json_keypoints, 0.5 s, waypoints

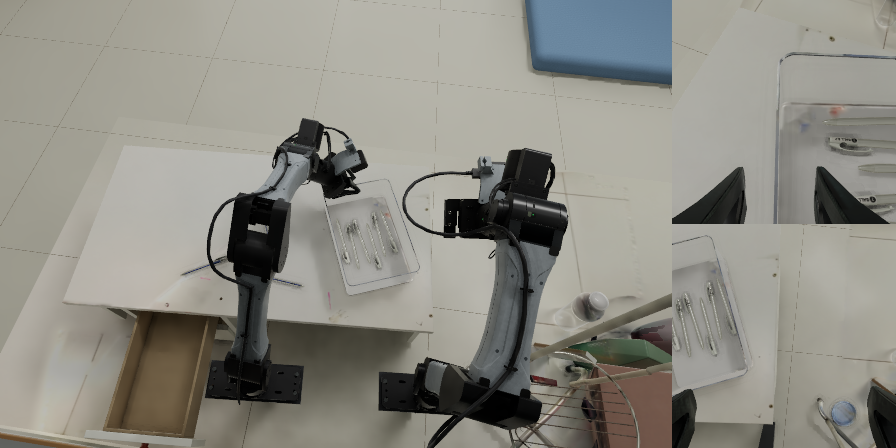R 278 -229 577, 48 1 -88, 4 -100 1, 98. L 485 -2 357, 19 -71 -68, -95 -31 5, 41. Camera -104 16 1258, 46 2 -89, 6 -100 1
{"right": {"points": [221.0, -230.3, 682.6, 276.0, -169.9, 576.7, 280.4, -288.0, 577.6]}, "left": {"points": [462.2, 82.4, 439.1, 456.6, -11.8, 359.0, 514.3, 7.2, 355.7]}}

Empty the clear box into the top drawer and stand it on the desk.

{"right": {"points": [221.0, -230.3, 682.6, 276.0, -169.8, 576.7, 280.4, -287.9, 577.5]}, "left": {"points": [464.8, 77.9, 416.8, 460.1, -16.5, 336.8, 518.0, 2.1, 334.7]}}
